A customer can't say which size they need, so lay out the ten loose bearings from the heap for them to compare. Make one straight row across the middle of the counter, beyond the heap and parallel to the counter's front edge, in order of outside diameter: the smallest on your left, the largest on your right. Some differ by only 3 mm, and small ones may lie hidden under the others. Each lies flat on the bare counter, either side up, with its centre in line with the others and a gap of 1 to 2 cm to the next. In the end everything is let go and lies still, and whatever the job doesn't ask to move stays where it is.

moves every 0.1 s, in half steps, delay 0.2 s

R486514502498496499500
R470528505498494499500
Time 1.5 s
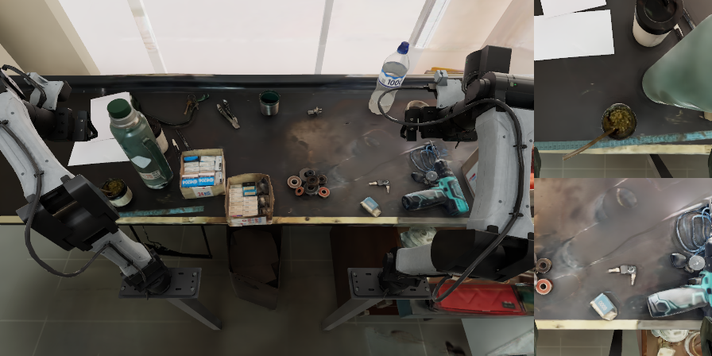C558 R592636362498589546600502500098 L386638364501589546600498502098

R452542507496490498492
R442546504496488498492
R447538502497490496500
R447540502497490496492
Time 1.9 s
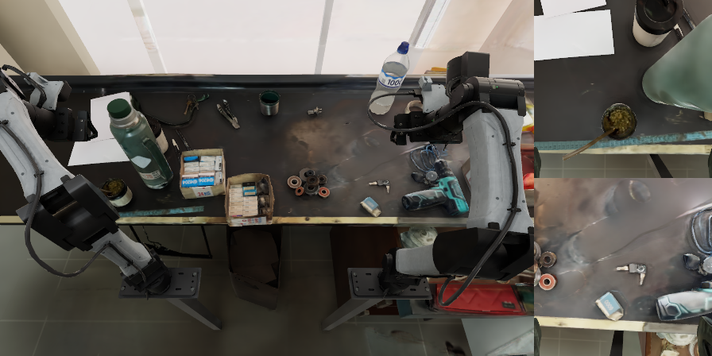C558 R587642363495590542600502506093 L386638364501589546600498502098

R446544504497490496492
R445546503497490496500
R445546503496488495492
R444548505496486495492
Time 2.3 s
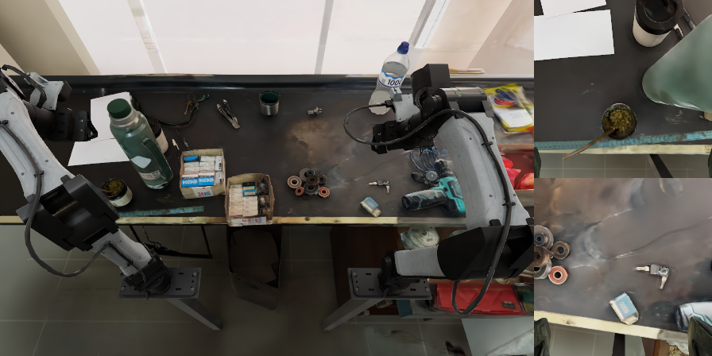C558 R576651365493592538599501516083 L386638364501589546600498502098

R447550506493486496500
R444556507491484495493
R441558510491484495493
R442556508491484495500
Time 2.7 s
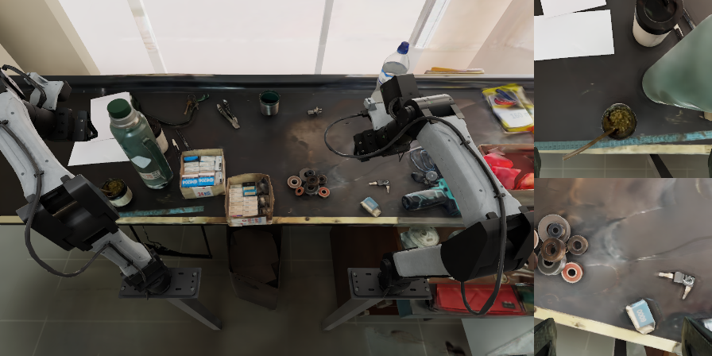C558 R566659365490593534596500527074 L386638364501589546600498502098

R444558509491484495493
R442560508491484495493
R444556507491486495500
R445554506491488495495
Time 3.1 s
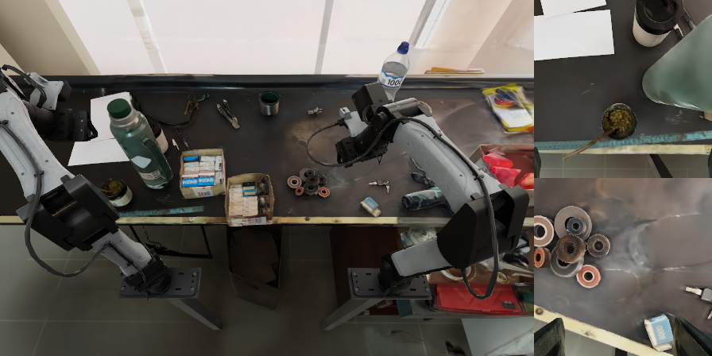C558 R556668367488595529593500538064 L386638364501589546600498502098

R450548506495490497495
R457544505495490497500
R474530502496494498500
R478526504
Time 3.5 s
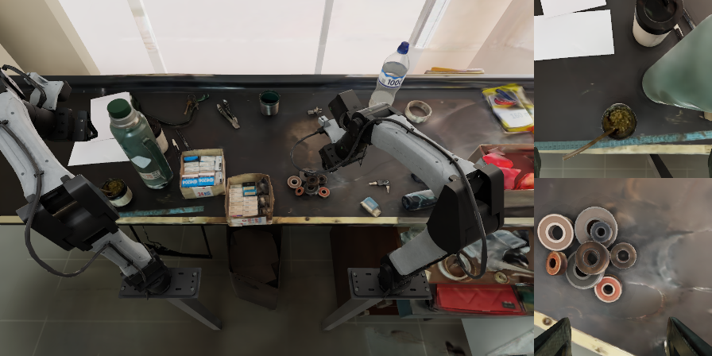C558 R547677368488596523589500546058 L386638364501589546600498502098

R476522503498496499500
R475524501
R479522501
R483518502498498499500
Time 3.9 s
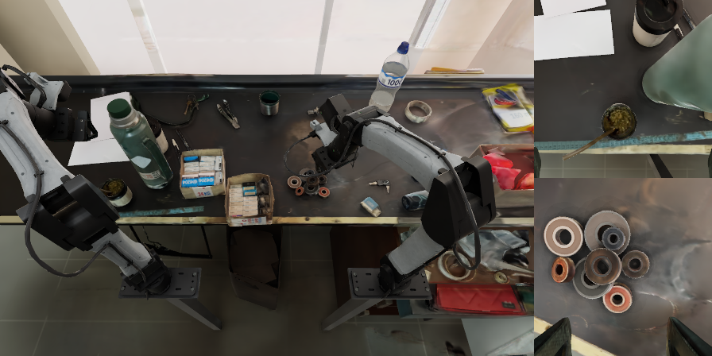C558 R543681369488597521587500549058 L386638364501589546600498502098

R485518503
R483518502
R483516502
R485512503
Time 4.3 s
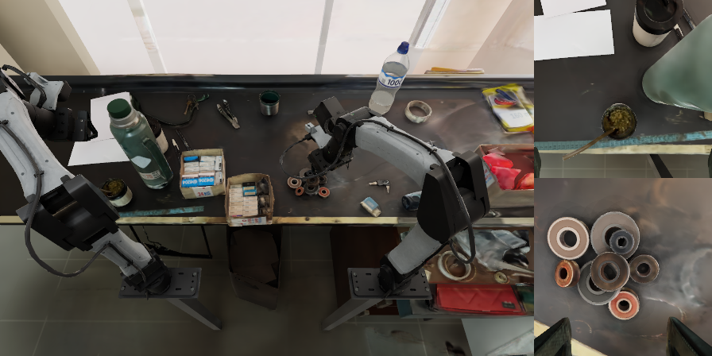C558 R541683369488597520586501550058 L386638364501589546600498502098

R490510502
R496508500
R497506501
R497504501
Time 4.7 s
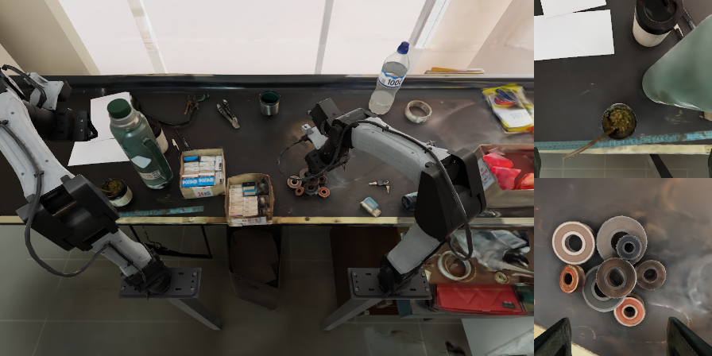C558 R539684369487597520586501551058 L386638364501589546600498502098

R497506501
R497506501
R500504500
hold
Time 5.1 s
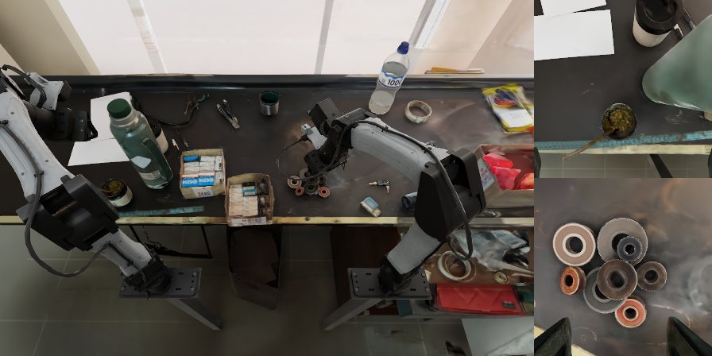C558 R539685369487597520586501550058 L386638364501589546600498502098

hold
hold
R496514498497500489500
R496526495493500478500
R490534497491502469494
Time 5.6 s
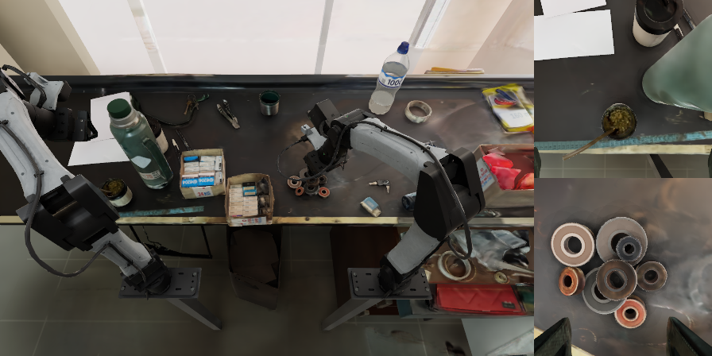C558 R539685369488597520587500550058 L386638364501589546600498502098

R486524509493504465494
R487518520500506466494
R492518525501506471500
R498512521502506479500
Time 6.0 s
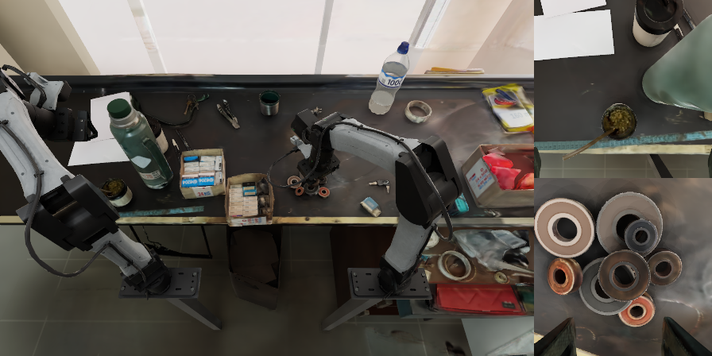C558 R537693367505599511585490552052 L386638364501589546600498502098

R501506521506504488500
R502504519507504495500
R502504514505502498500
R501508512
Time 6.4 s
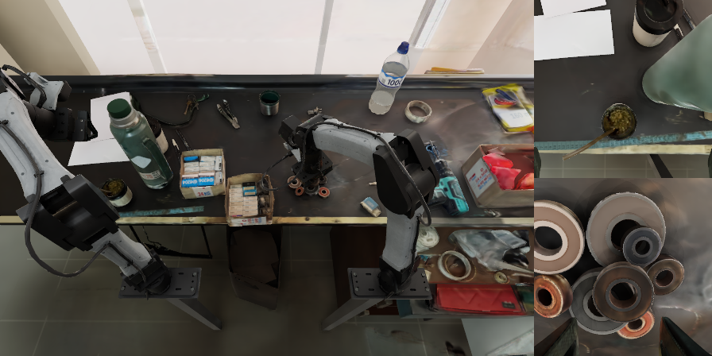C558 R536698368517598509584480551050 L386638364501589546600498502098

R503508506
R503510506
R503514508
R502516510
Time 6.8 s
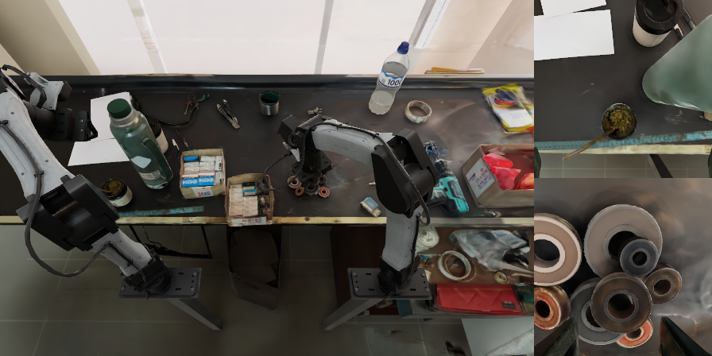C558 R536699369517598511584479550050 L386638364501589546600498502098

R503510508
R506504505
R504500505
R504500505
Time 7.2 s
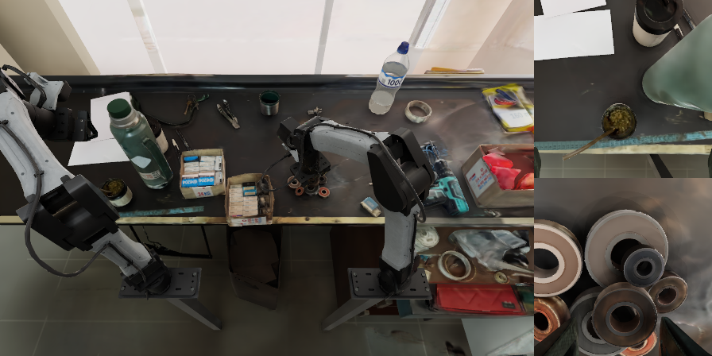C558 R536701370518598511584479550050 L386638364501589546600498502098

R506500505
R506500505
R504500505
hold
R503504504
R507510504
R507514504
R511514501
R509514500
R507512499
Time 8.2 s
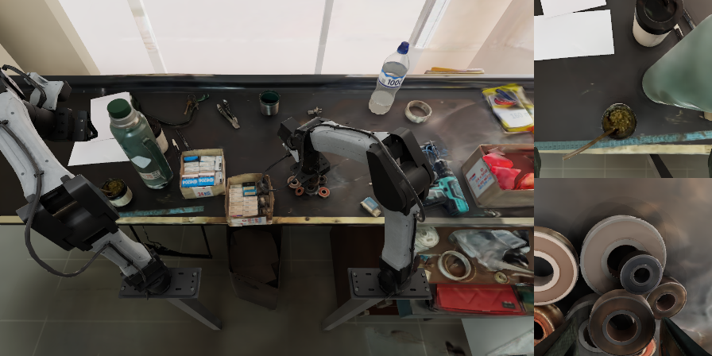C558 R536702371517598512584479549050 L386638364501589546600498502098

R505508498
R504506500
R504502500
R504502500
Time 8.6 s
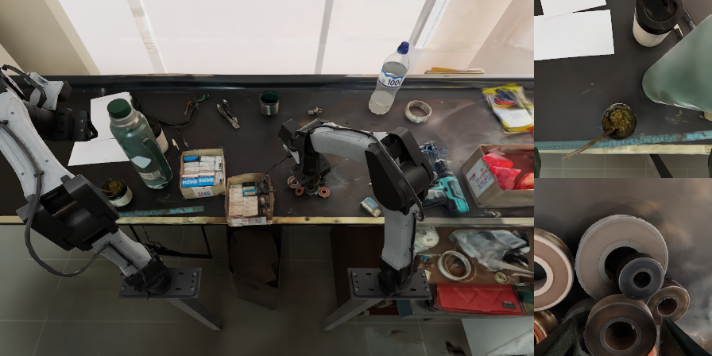C558 R536704371518598512584479549050 L386638364501589546600498502098

R504502500
R504502500
hold
hold
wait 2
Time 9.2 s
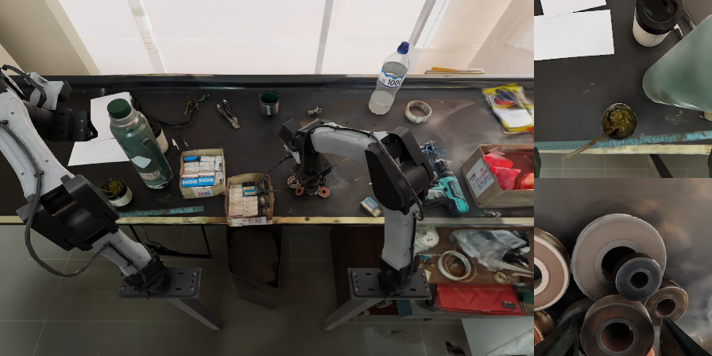C558 R537704371518598511584479550050 L386638364501589546600498502098

R500500500500500500483
R498500499500500500483
R498500499500500500492
R498500499500500500493
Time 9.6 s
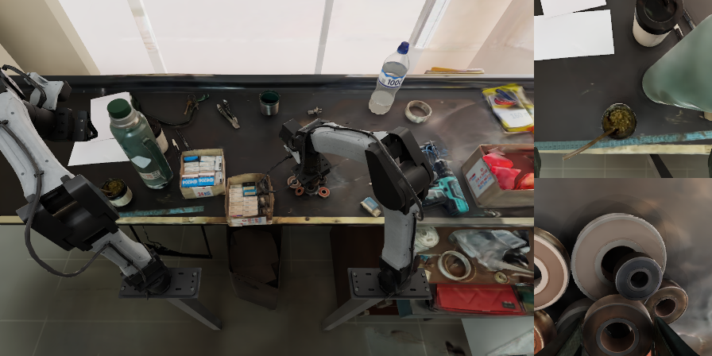C558 R537704371518598511584479550041 L386638364501589546600498502098

R498500499500500500493
R497492501502500501490
R496482503504500502490
R495468504506500505490
R495452506510500507490
R493442510512500508490
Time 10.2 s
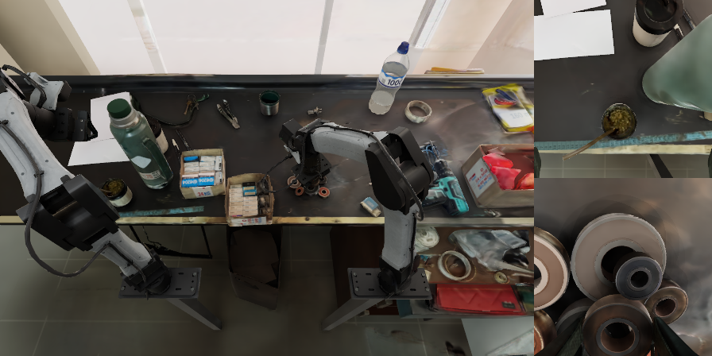C558 R537704371518598511584479550041 L386638364501589546600498502098

R490432511514500512490
R489438512514500512490
R489446512513500509490
R490454511510500507490
R490458511510500507490
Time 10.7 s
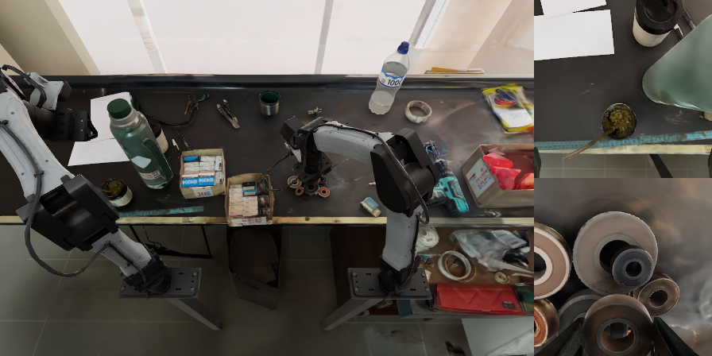C558 R537701371517598513584479550041 L386638364501589546600498502098

R489458512510500507490
R489458512512500508490
R489462512510500507490
R494474508506500505490
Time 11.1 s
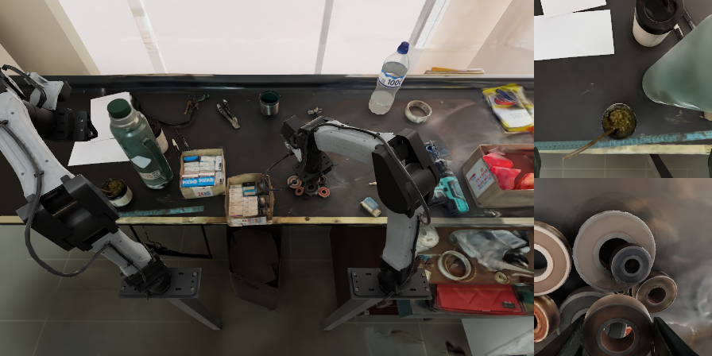C558 R537699371516598514584479549041 L386638364501589546600498502098

R496490503
hold
hold
hold
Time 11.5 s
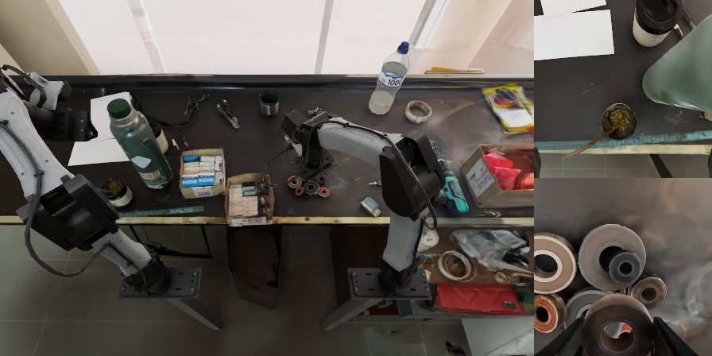C558 R536695372513598518585480549041 L386638364501589546600498502098

R514504516499504502490
R526504536500508504490
R542506558500516509490
R547510567498518512490
R540518566495516513490
R539528565493516514490
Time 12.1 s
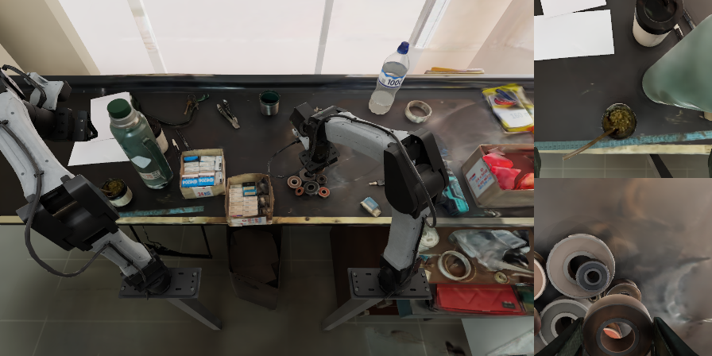C558 R542693378512598518589481542041 L386638364501589546600498502098

R538534567492518516490
R538534567494518517490
R537532568495518518490
R537534568495518518490
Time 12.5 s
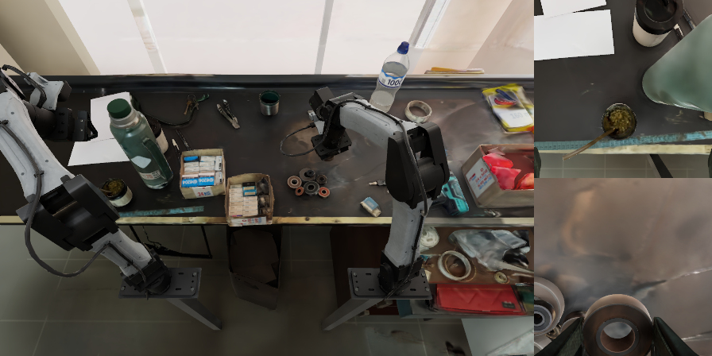C558 R550693390508598517594487531041 L386638364501589546600498502098

R533534562494516517490
R527544557493512514490
R519550546492506512490
R515556537491502509490
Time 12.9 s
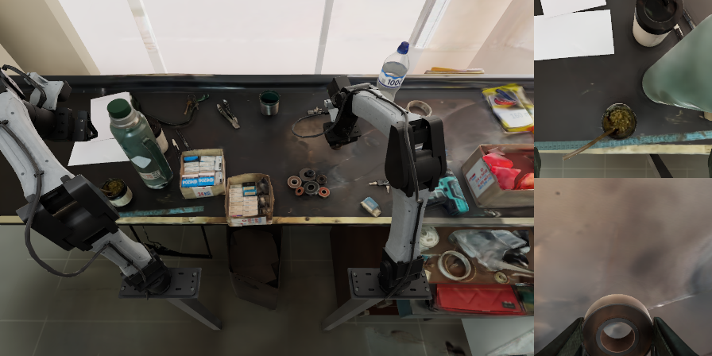C558 R558694401503598518598494519041 L386638364501589546600498502098

R507548522492500507490
R501548516495500506490
R495550513495498506490
R495554513495498504490
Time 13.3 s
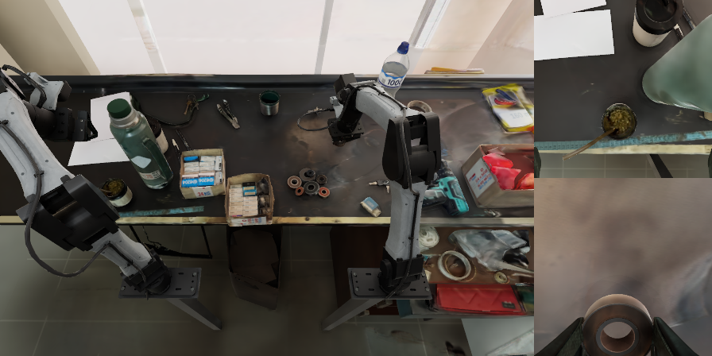C558 R561698407500599517599497516041 L386638364501589546600498502098

R498556508494498503490
R499550506494498503490
R499550502492498503490
R499554502492498503490
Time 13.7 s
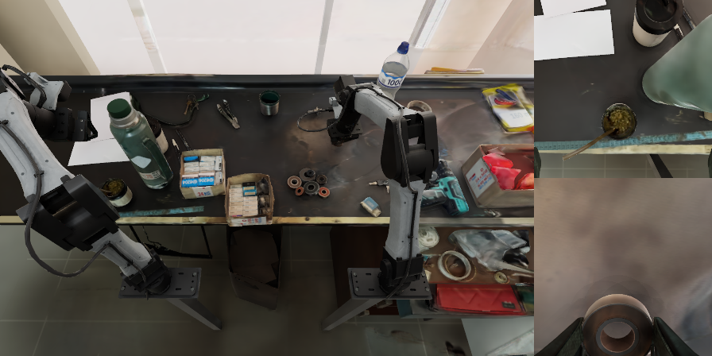C558 R561701409499598518599498516041 L386638364501589546600498502098

R498556504492500503490
R497550501492500503490
R499544497492500503490
R498538499494500503490
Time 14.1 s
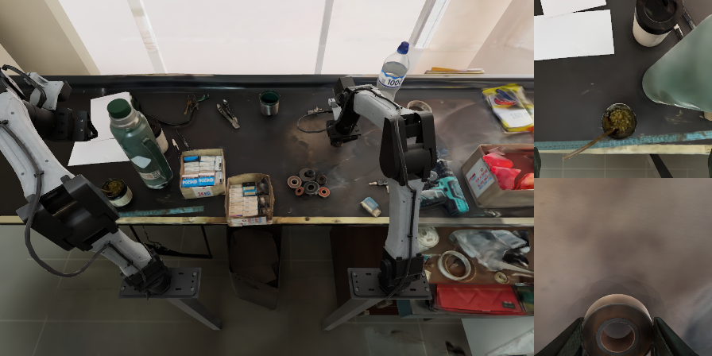C558 R561703410499598518599498516041 L386638364501589546600498502098

R498536499494500503490
R499536497494500503490
R499536497494500503490
R500532496492500503490
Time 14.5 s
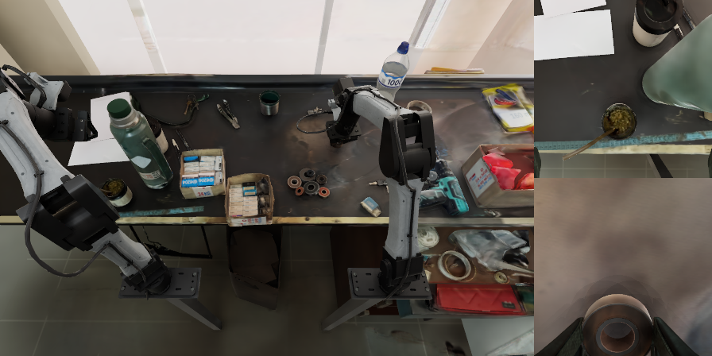C558 R561704410499598518599498516041 L386638364501589546600498502098

R499522493495500502490
R497510496
R499502497
R500502496
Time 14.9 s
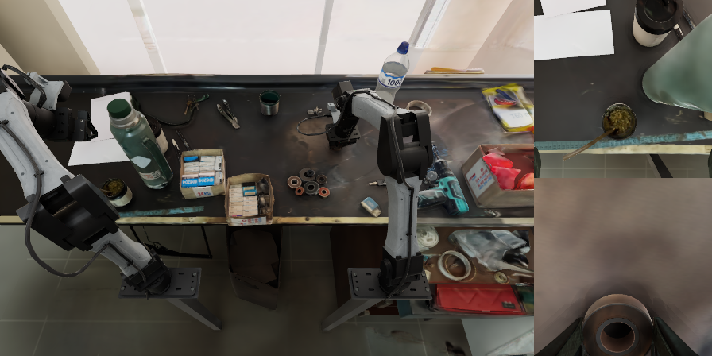C558 R561708410498599515599499516041 L386638364501589546600498502098

R500502496
R500502496
hold
hold
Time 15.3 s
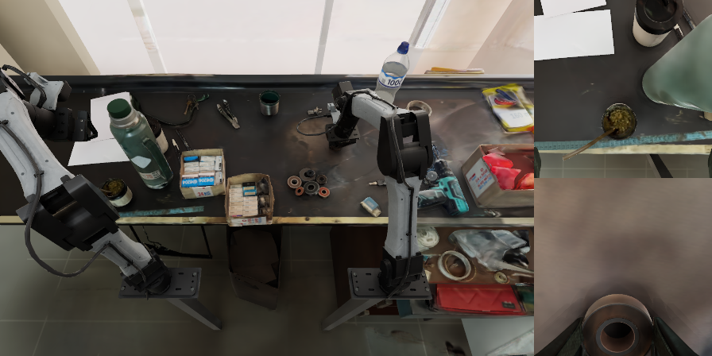C558 R561709410498599515599500516041 L386638364501589546600498502098

R502500496498498499514
R502500496498498499511
R501500498500500500507
hold
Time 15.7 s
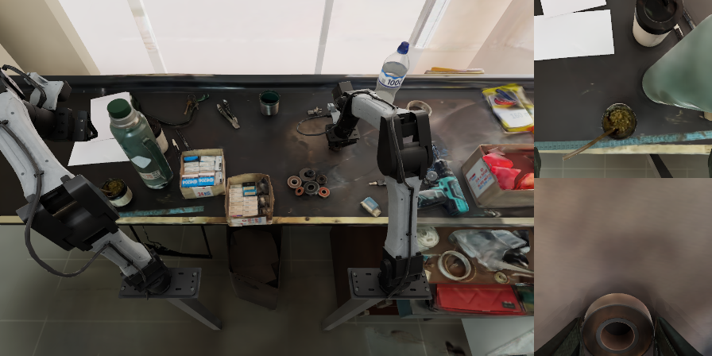C558 R561709410498599515599500516048 L386638364501589546600498502098

hold
R500494504
R498478508504500500500
R499462511509500500500
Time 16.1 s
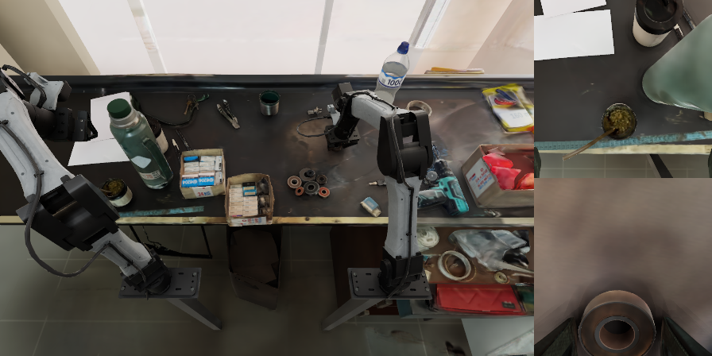C558 R561709409498599514599500516051 L386638364501589546600498502098

R496434516517500502500
R496406521523500503500
R484384501521492504500
R473378477514482503500
R461406453510474503493
R445430445510466503493
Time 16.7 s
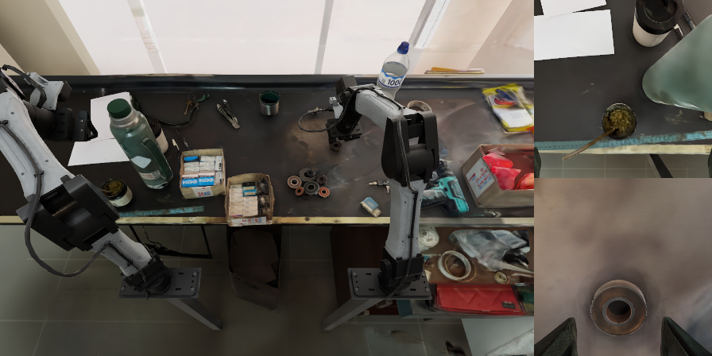C558 R561700409497598520598500517051 L386638364501589546600498502098

R443456437505464503500
R444470433504462502500
R445474431504462502500
R450474440504464502500
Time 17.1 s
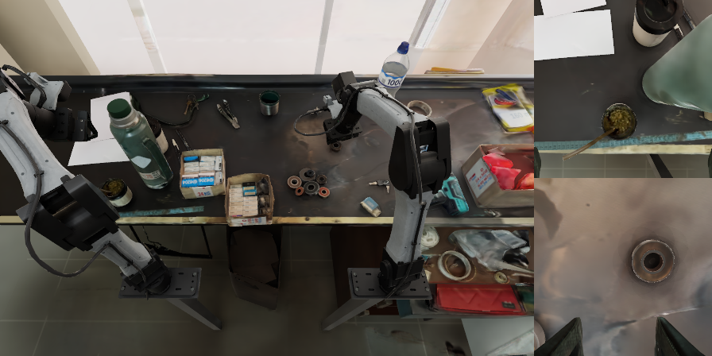C558 R554690400493598520595500532045 L386638364501589546600498502098

R451472443505466503493
R454474445505468503493
R458476447505472503500
R466478465505480503500
